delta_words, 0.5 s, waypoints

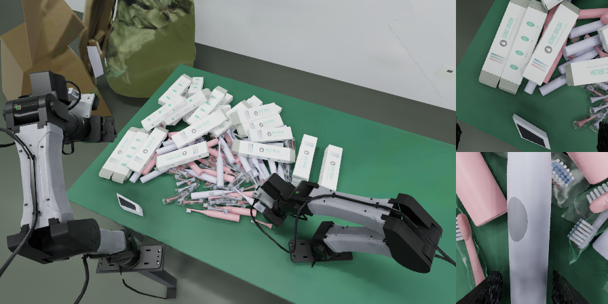R 152 855 308, -22 96 15, 59 0 81, 37. L -370 562 434, -1 88 47, 100 -2 4, 94. Camera 884, 0 83 56, 100 0 0

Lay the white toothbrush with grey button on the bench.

R left 8 down 4 away 6 tipaway 1 ccw 1 tipleft 2 close 1 L right 0
